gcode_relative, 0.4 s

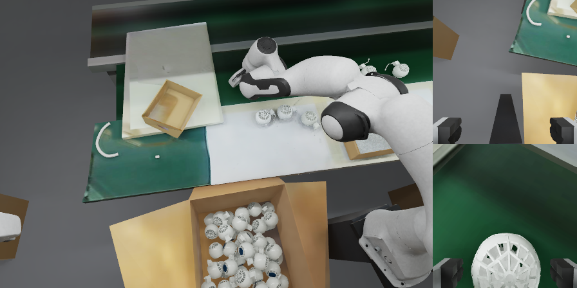R 773 -345 21, 29 4 -96, 30 -95 5, 78. L 325 470 438, 0 1 -100, -2 -100 -1, 78. Camera 152 35 1006, 34 -13 -93, -36 -93 0

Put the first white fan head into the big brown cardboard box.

T1 G91 G1 X0.8 Y-0.1 Z-3.9 A-0.1 B-0.1 C0.0 S78.0
